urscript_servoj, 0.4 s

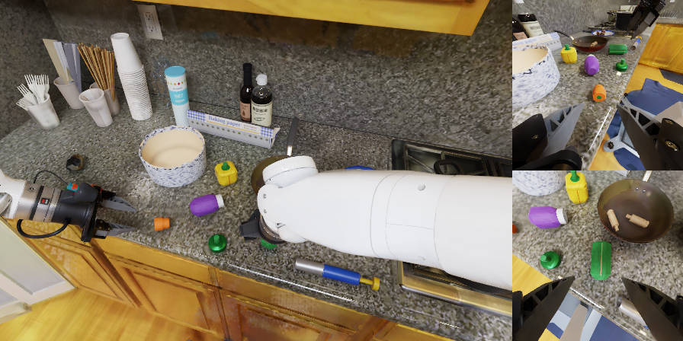R joints 52 -82 -46 -106 171 24 -28, 453 31 87, 37 16 -91, 41 -91 0, 73. L joints -24 -5 39 -70 -61 -6 -74, 428 377 58, 33 -74 -59, -91 -41 1, 54. Camera 87 -15 668, 68 15 -72, 21 -98 0
servoj([0.9121, -1.4289, -0.8000, -1.8430, 2.9908, 0.4240, -0.4831]) # right
rq_move(15) # right
servoj([-0.4141, -0.0819, 0.6807, -1.2223, -1.0651, -0.1103, -1.2992]) # left
rq_move(77) # left

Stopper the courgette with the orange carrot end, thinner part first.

servoj([0.8661, -1.4065, -0.7710, -1.8389, 2.9677, 0.4207, -0.5148]) # right
rq_move(12) # right
servoj([-0.4051, -0.0865, 0.6864, -1.2242, -1.0718, -0.1166, -1.2837]) # left
rq_move(78) # left
